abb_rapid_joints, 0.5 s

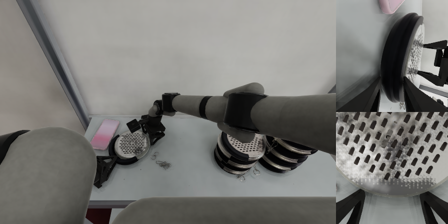R joints -47 -16 -68 -32 -16 2 -61, 504 131 17, -16 24 -96, 86 52 -2, 69. L joints 2 85 -47 -111 133 0 -29, 388 260 22, 76 -48 -43, 36 -24 90, 28. Torso joints 710. Base. Camera 65 63 618, 71 -2 -71, -1 -100 2
T_ROB_R: MoveAbsJ [-47.4,-15.8,-68.0,-31.7,-16.1,2.3,-61.3], vmax, fine, tool0;
T_ROB_R: g_MoveTo 69.1;
T_ROB_L: MoveAbsJ [2.1,84.9,-46.9,-111.2,133.4,0.3,-29.0], vmax, fine, tool0;
T_ROB_L: g_MoveTo 27.8;
Set_torso [709.6];
Set_base [0.0,0.0,0.0];

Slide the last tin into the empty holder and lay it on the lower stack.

T_ROB_R: MoveAbsJ [-47.8,-15.5,-70.9,-34.6,-13.8,5.3,-60.8], vmax, fine, tool0;
T_ROB_R: g_MoveTo 69.4;
T_ROB_L: g_MoveTo 0.0;
Set_base [0.0,-0.1,0.0];
